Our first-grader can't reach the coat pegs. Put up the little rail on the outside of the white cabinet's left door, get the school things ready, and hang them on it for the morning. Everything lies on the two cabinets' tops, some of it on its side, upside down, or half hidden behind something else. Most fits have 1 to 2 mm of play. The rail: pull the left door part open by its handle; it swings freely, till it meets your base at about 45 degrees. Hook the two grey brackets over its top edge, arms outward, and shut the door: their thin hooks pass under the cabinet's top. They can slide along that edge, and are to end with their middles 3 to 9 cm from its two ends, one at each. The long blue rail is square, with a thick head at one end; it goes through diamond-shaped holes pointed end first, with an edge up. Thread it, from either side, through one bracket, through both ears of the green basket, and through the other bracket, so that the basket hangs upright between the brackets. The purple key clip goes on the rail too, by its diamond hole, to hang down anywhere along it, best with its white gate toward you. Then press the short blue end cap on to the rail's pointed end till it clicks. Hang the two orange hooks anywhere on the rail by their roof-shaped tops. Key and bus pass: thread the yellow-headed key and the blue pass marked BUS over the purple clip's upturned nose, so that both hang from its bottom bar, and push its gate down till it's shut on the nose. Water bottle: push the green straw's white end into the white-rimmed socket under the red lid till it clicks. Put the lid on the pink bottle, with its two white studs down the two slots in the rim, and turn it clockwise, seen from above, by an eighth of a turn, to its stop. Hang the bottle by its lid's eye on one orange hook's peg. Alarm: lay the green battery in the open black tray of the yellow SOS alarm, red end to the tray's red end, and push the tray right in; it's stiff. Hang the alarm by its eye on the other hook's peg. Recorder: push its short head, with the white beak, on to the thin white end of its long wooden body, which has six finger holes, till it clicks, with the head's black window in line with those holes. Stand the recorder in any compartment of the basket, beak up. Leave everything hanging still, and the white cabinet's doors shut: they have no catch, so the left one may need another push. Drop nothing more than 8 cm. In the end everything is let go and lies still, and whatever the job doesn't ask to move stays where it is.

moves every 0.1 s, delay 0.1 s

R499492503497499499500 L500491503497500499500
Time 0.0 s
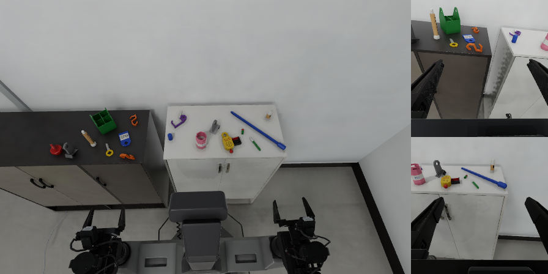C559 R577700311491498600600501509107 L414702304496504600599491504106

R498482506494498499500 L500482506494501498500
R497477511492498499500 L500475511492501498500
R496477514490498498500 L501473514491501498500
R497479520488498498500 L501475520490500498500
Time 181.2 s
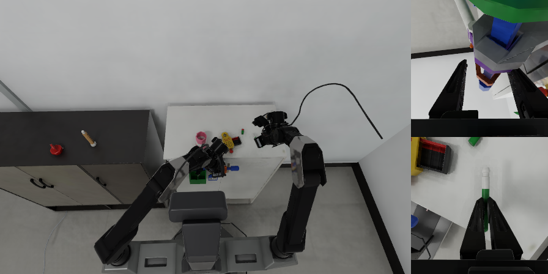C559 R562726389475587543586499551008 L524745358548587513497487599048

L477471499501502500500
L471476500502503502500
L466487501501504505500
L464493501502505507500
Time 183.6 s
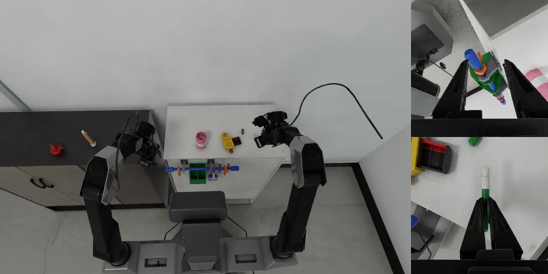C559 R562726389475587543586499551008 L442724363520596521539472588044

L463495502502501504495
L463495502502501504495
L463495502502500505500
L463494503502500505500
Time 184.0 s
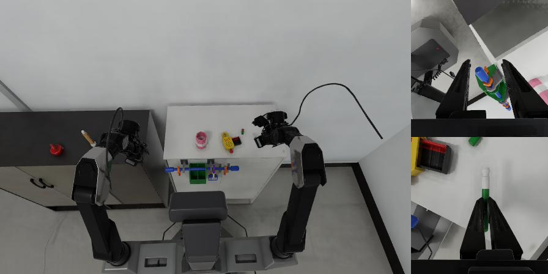C559 R562726389475587543586499551008 L428722363514596524543472586039

L464495503502501504500
L464495503502500504500
L464495504502500504500
L463495504502500505500
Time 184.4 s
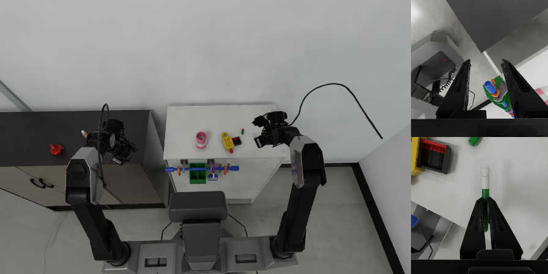C559 R562726389475587543586499551008 L414721364509596526547473584039

L463496504502500505500
L464496504502501504500
L463496504502501505500
L463497504501500505500
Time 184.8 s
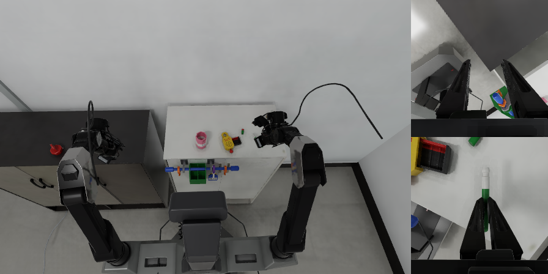C559 R562726389475587543586499551008 L401719365503596529550473582039

L464498504501500505500
L463498504501501505500
L463498504501501505500
L463498504501501505500
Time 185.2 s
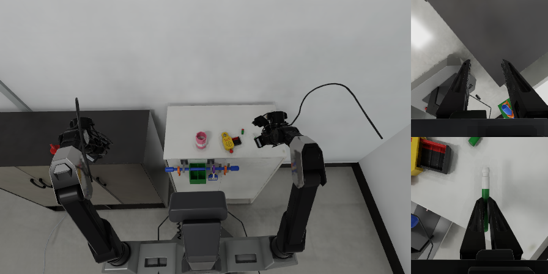C559 R562726389475587543586499551008 L385718367496595531555476580039

L464498505501502505500
L463498505501502505500
L463499505501502506500
L463499504501502506500
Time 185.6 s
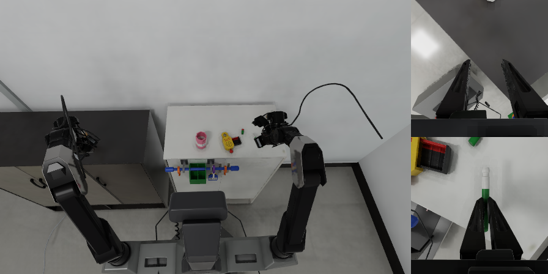C559 R562726389475587543586499551008 L373717368490594532560480578039

L464499504501502506500
L463499505501502506500
L463499505501503506500
L463499505500503506500
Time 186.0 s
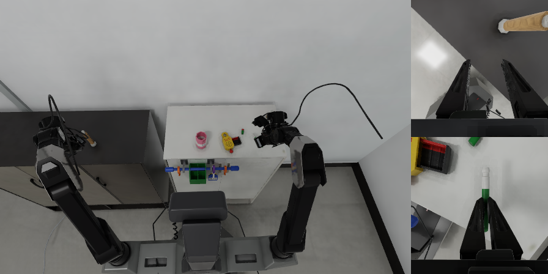C559 R562726389475587543586499551008 L359716369483592534565484574039

L463499504500503507500
L463499505501504507500
L463499505501504507500
L464499505501503507500
